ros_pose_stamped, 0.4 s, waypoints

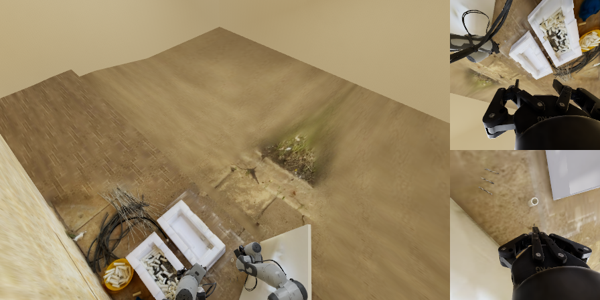R 537 -88 86, 12 25 -96, 89 40 21, 2. L 348 233 689, 50 0 -87, -3 100 -1, 87. Camera 81 79 2026, 63 -5 -78, -7 -100 0
right_pose: {position: {x: 0.5370, y: -0.0880, z: 0.0864}, orientation: {x: -0.532, y: -0.836, z: -0.137, w: 0.016}}
right_gripper: {position: 0.0017}
left_pose: {position: {x: 0.3481, y: 0.2326, z: 0.6888}, orientation: {x: -0.017, y: 0.966, z: -0.002, w: 0.257}}
left_gripper: {position: 0.0870}

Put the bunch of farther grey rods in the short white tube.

right_pose: {position: {x: 0.5230, y: -0.0575, z: 0.1052}, orientation: {x: -0.401, y: -0.900, z: -0.043, w: -0.167}}
right_gripper: {position: 0.0001}
